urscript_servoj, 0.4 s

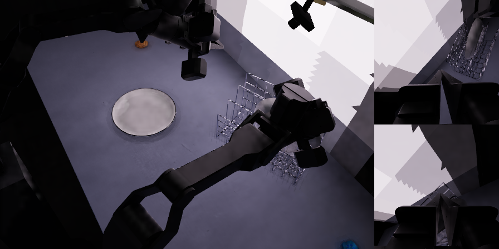R joints 8 139 122 -5 0 41, 685 -147 174, 92 14 -37, -13 -78 -61, 0. L joints -16 124 125 -37 -4 37, 587 94 250, 80 -16 -58, -51 -68 -53, 0. Camera 159 -441 791, 34 54 -77, 84 -54 0
servoj([0.1481, 2.4196, 2.1252, -0.0918, -0.0036, 0.7187]) # right
rq_move(255) # right
servoj([-0.2851, 2.1609, 2.1889, -0.6404, -0.0744, 0.6531]) # left
rq_move(255) # left

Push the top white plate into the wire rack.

servoj([0.1597, 2.4167, 2.1350, -0.1029, -0.0047, 0.6829]) # right
